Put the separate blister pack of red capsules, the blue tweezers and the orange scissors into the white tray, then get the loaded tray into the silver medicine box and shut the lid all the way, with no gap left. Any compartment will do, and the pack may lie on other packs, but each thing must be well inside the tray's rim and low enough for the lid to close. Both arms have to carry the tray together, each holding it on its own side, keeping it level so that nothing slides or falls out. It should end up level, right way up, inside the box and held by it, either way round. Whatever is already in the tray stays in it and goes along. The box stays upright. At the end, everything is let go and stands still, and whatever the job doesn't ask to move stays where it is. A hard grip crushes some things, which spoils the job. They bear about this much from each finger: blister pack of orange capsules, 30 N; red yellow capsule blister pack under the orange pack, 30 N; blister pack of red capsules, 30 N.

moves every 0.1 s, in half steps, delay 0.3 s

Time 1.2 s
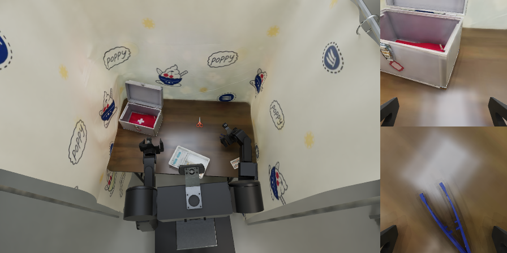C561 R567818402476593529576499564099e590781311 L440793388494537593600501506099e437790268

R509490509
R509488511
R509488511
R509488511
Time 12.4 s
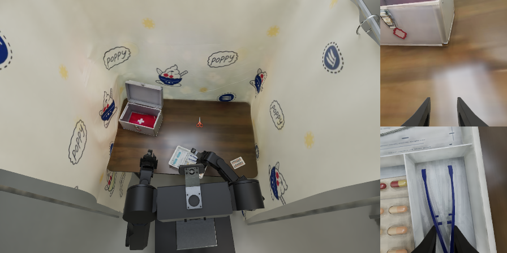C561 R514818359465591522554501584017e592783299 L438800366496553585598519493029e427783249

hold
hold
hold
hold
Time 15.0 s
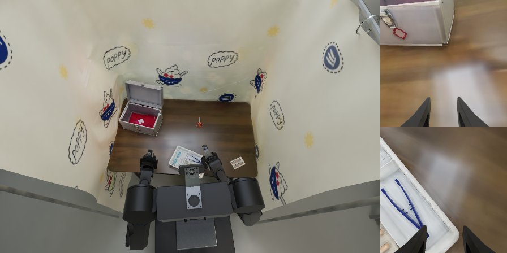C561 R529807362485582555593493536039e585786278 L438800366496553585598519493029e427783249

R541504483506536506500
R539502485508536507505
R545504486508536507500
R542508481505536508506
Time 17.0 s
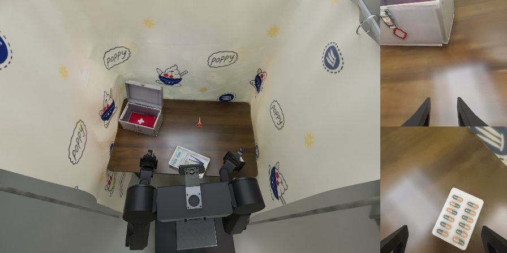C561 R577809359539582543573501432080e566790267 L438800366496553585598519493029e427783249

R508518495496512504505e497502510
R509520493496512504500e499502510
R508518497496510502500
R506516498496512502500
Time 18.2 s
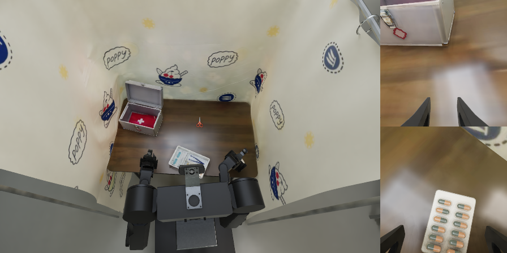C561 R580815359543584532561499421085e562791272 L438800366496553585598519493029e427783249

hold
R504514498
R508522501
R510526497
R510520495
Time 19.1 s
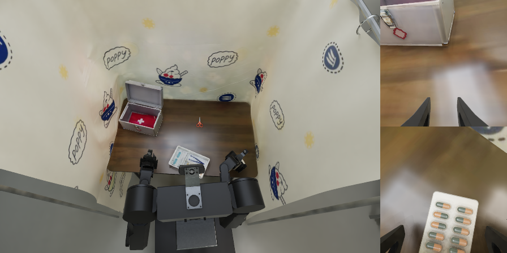C561 R581819359542585532559501419085e563791272 L438800366496553585598519493029e427783249

R498518496
R496514494
R496508494
R496506494
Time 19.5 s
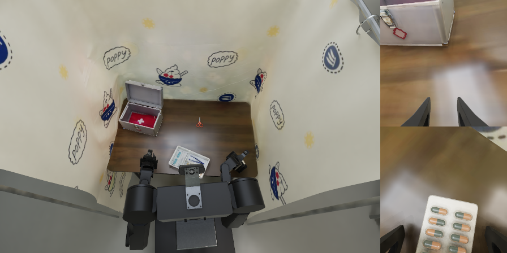C561 R582821360543585532559501419085e565791273 L438800366496553585598519493029e427783249

R496506494
R496506494498498500495
R496506494498498500495
R496506494496498500493
R496506496498498500493
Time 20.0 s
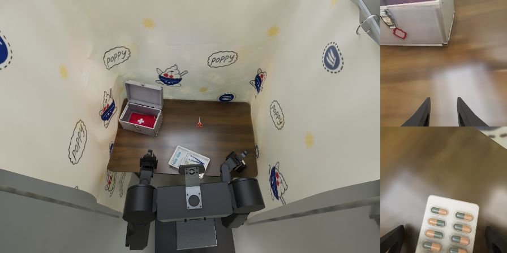C561 R582822360543584532559501419082e565791272 L438800366496553585598519493029e427783249

R496506496498498500493
R494506498498498502493e508498501
R494506500498498502493
R494504502498498502493
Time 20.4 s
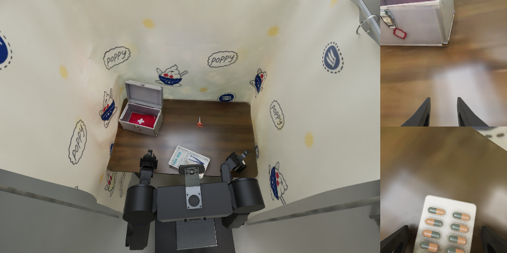C561 R583822359544584532558500419073e566791272 L438800366496553585598519493029e427783249

R492504499498498502493
R492506501498496500493
R494504502498498500493
R496504500498500500493
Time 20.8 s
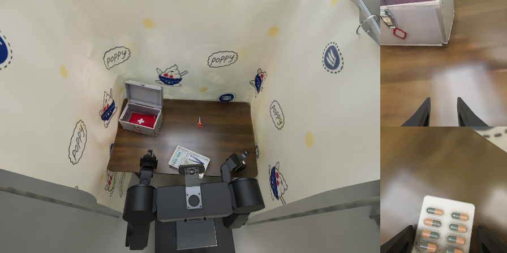C561 R583822359543585531558500418063e566790272 L438800366496553585598519493029e427783249

R498504500498500500495
R498504500498500500495
R498504500498500500506
R498504500
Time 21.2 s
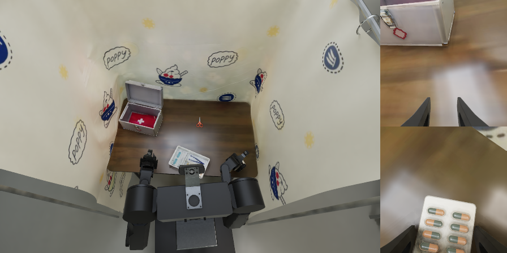C561 R583822359543584532559500419062e567790272 L438800366496553585598519493029e427783249

R498504500
R498504500
R498504500
R498504500
R498504500
R498504500
R496480500498494500500
R494456500498490500500
R492432505502476498500
R495414508506466496500
R490422505508464497500
R477434506508462497500e529490484
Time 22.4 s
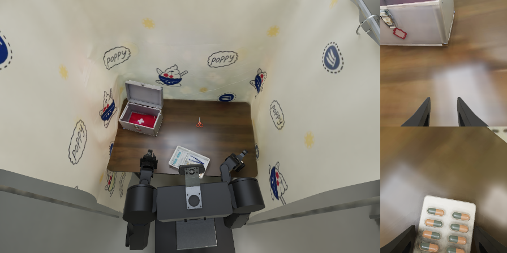C561 R579818359537587531567498426061e570790272 L438800366496553585598519493029e427783249

R451454506504462500500e509496489
R439464505504466502500
R427478508504462502500
R431484509502462500500
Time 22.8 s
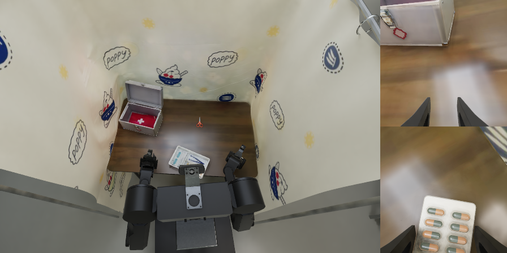C561 R574807360529586542585497447061e577788271 L438800366496553585598519493029e427783249

R462488503502478500500e494502498
R457488507504478500500e488502499
R441488507504472502500
R456490505502480502500
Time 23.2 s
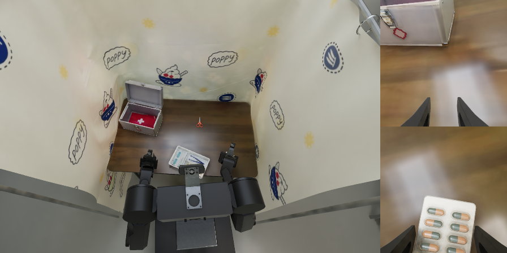C561 R560806362517587547595498470061e578788271 L438800366496553585598519493029e427783249

R455486509504478502500
R441484515504470502500
R457482515504478500500
R460480523506478500500
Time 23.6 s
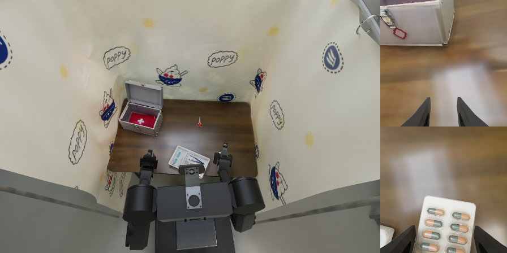C561 R549807361506588547599499490061e578788273 L438800366496553585598519493029e427783249

R446484524506468500500e497504532
R460484519506478500500e494504524
R460488519504482500500
R440490519502470500500
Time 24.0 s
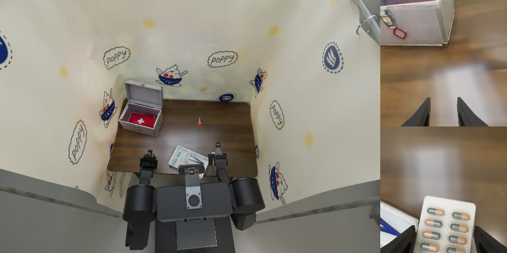C561 R538806363496588548599499510061e578789276 L438800366496553585598519493029e427783249

R432488523502462500500
R444488524502464498500
R452492522502464496500
R452492522502462496500
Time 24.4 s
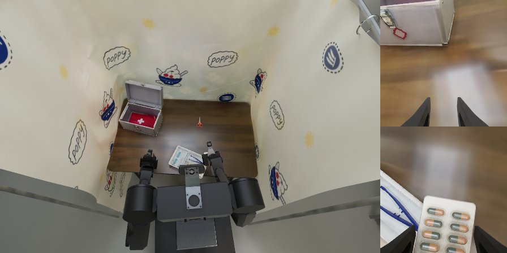C561 R527806364485588546596501529061e578789281 L438800366496553585598519493029e427783249

R452492522502462496500
R454492522502464494500
R452494522500464494500
R450494522502464496500
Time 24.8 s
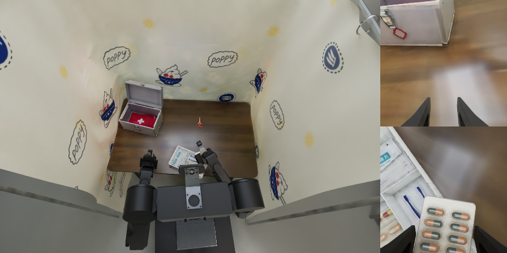C561 R514806365473589537581501558061e580788293 L438800366496553585598519493029e427783249

R452494524502466496500
R452496522500464496500e505474587
R450494524502464496500e505470595
R458494529505464492500
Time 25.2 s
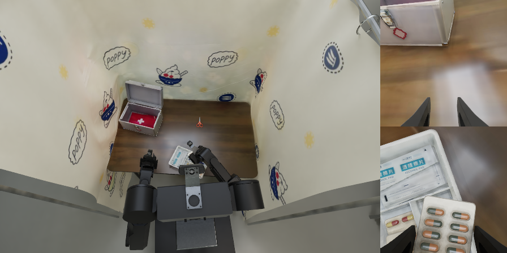C561 R504806366466590528565501576061e580786305 L438800366496553585598519493029e427783249

R476496522502480496500
R476496520502484498500
R469494514502480498500e496474556
R464488521502480498500e493468568
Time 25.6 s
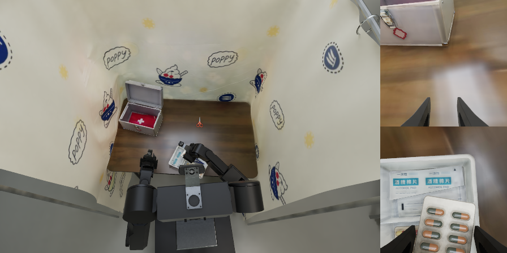C561 R496807368463591519546500589061e579781318 L438800366496553585598519493029e427783249

R478486522504484498500
R486492519504490498500
R483494511502490500500
R481490515502490500500e499474544
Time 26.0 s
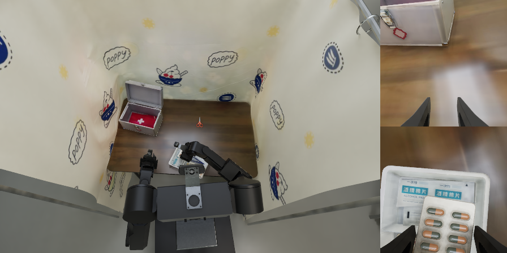C561 R490807368461591512532501595061e578778327 L438800366496553585598519493029e427783249

R478484518504492500500e498470548
R486486521506490498500
R493492517504492498500
R497494516
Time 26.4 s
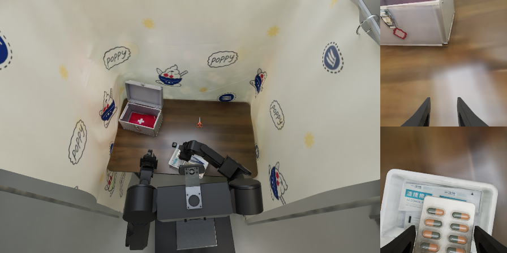C561 R486807368460591509524502597061e577776331 L438800366496553585598519493029e427783249

R495488516e502482524
R497486514e504482522
R503486516
R505488516
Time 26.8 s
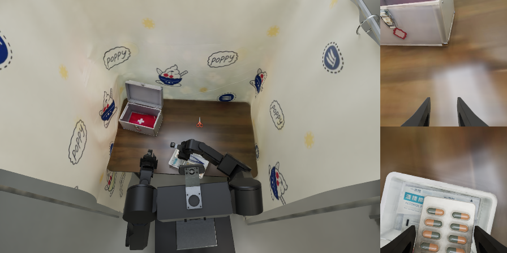C561 R484808368460592507521502598061e576773335 L438800366496553585598519493029e427783249

R501486514
R501488512
R501492510
R502496506
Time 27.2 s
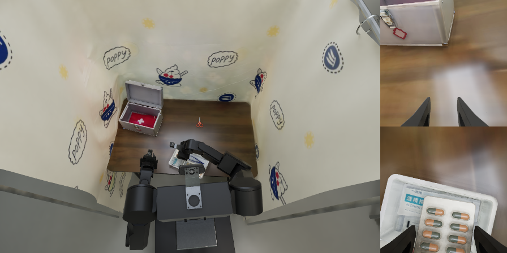C561 R485808369461592507521501598061e577772337 L438800366496553585598519493029e427783249

R502496504
hold
hold
hold
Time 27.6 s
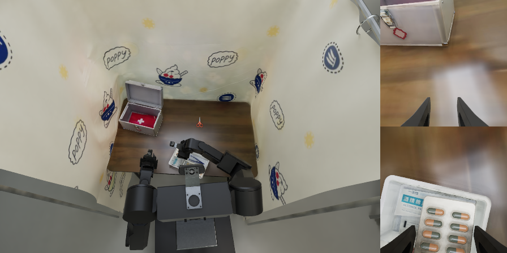C561 R485807370461592508521500598061e577771337 L438800366496553585598519493029e427783249

hold
R498512500
R498522500
R502530498
R504528496
R505530492
R503530490e504496504
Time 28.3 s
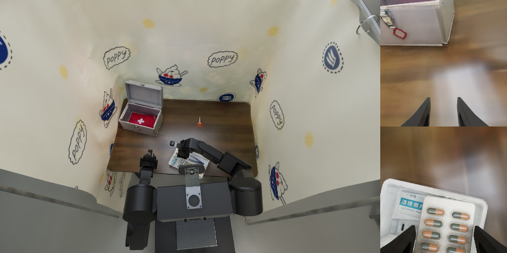C561 R484808371459591510522499598061e577771337 L438800366496553585598519493029e427783249

R503534490e504494504
R507532492
R504524500
R504518498
